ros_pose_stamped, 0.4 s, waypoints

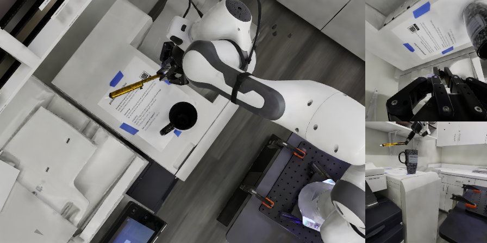R 656 -38 213, 32 47 -82, -81 58 2, 17. Camera 466 154 1268, 6 -10 -99, -84 -54 0
pose: {position: {x: 0.6556, y: -0.0378, z: 0.2133}, orientation: {x: -0.434, y: 0.850, z: 0.143, w: 0.261}}
gripper: {position: 0.0168}

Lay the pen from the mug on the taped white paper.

pose: {position: {x: 0.6673, y: -0.0473, z: 0.0782}, orientation: {x: -0.435, y: 0.822, z: 0.171, w: 0.325}}
gripper: {position: 0.0000}
